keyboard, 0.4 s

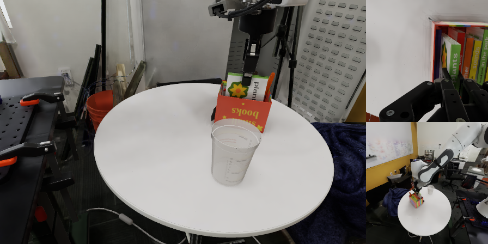R 167 216 528, 2 100 -1, 24 0 97, 11. Camera 352, 2 55 83, 100 -4 0

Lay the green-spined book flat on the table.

> a10 r59 w6 k3 q2 x10
